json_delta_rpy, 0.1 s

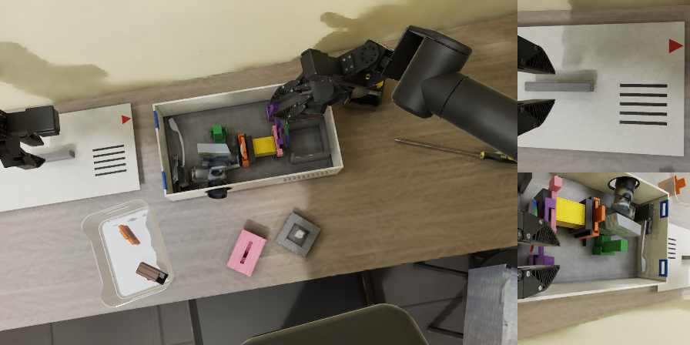R 487 -52 86, -3 71 -70, 100 3 -1, 24. L 465 454 89, 0 -2 -100, -100 0 0, 32. Camera 202 34 990, 16 -3 -99, -16 -99 0

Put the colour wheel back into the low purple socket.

{"right": {"position": {"x": 0.0, "y": -7.9, "z": 9.0}}, "left": {"grip": 0.30}}
